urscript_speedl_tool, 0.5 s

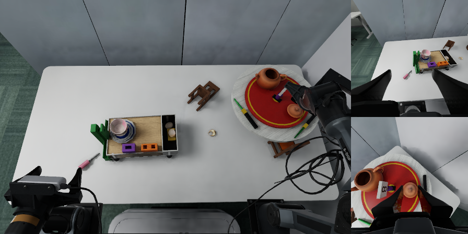R 428 618 337, 38 84 39, 72 0 -69, 34. L -292 571 102, 1 54 84, 100 4 -3, 100. Camera 837, 1 91 41, 100 -1 0

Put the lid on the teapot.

speedl(in_tool([-0.041, -0.002, 0.060, -0.01, 0.00, 0.01]), a=5) # right
rq_move(167) # right
speedl(in_tool([0.000, 0.000, 0.000, 0.00, 0.00, 0.00]), a=5) # left
rq_move(0) # left
